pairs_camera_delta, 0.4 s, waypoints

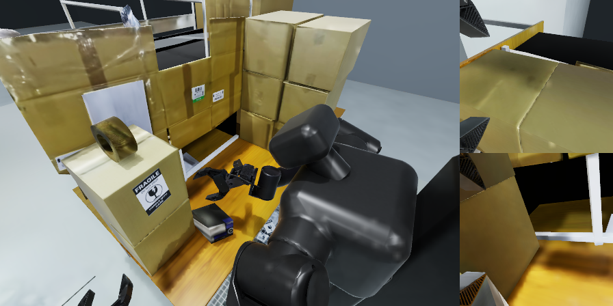R -144 159 920, -85 32 41, 46 85 28, 103. L -377 399 651, -26 -41 87, 92 -39 9, 103. Camera 941, 0 -76 -65

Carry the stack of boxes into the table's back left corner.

R: position x=+9 y=+0 z=-1 rotation rx=+0.2 ry=+0.5 rz=-0.1 | L: position x=+6 y=+5 z=-8 rotation rx=+0.0 ry=+0.1 rz=-0.1 grip=-1
